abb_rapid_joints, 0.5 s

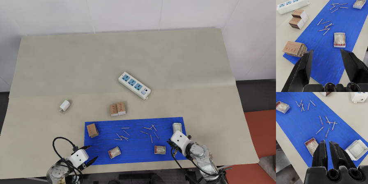R joints -19 -53 2 -32 30 62 44, 276 -123 100, 45 59 -67, 82 -57 4, 7. L joints 16 47 27 -23 -18 22 -65, 231 200 90, 56 -63 -54, -81 -56 -17, 48. Camera 60 19 1020, 44 -1 -90, 0 -100 1
T_ROB_R: MoveAbsJ [-19.3,-52.7,1.6,-32.0,30.4,61.8,43.5], vmax, fine, tool0;
T_ROB_R: g_MoveTo 6.9;
T_ROB_L: MoveAbsJ [16.1,47.0,26.5,-22.8,-17.8,21.7,-64.9], vmax, fine, tool0;
T_ROB_L: g_MoveTo 47.9;

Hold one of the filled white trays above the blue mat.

T_ROB_R: MoveAbsJ [-33.3,-45.5,11.7,-31.9,32.1,81.4,35.4], vmax, fine, tool0;
T_ROB_L: MoveAbsJ [11.3,42.9,15.6,-13.2,-16.2,14.3,-67.4], vmax, fine, tool0;
T_ROB_L: g_MoveTo 47.3;
